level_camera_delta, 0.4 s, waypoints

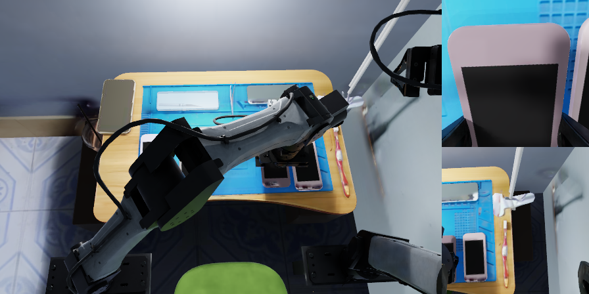R 342 416 294, -2 87 49, 100 1 2, 98. L 147 690 248, -2 100 4, 100 2 2, 65. Camera 723, 3 93 37, 100 -3 0

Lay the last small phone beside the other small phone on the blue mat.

R498499505500497500501 L503506498500497499459
